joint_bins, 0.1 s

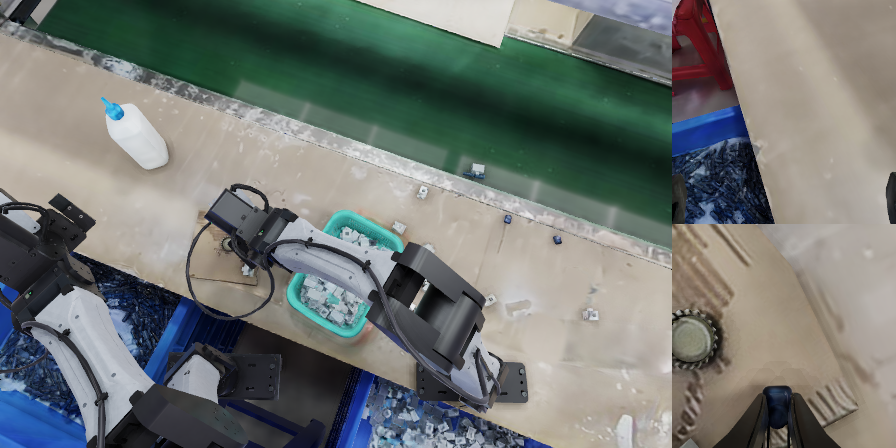R joints 60 121 86 -31 5 12, 262 182 34, 28 30 -91, 72 -69 -1, 12. L joints 51 66 44 -14 0 0, 227 505 184, 51 63 -58, 77 -63 0, 97. Camera 48 20 814, 30 1 -96, 2 -100 0

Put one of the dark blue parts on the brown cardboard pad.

128 128 128 129 128 128 0 128 128 128 128 128 128 255
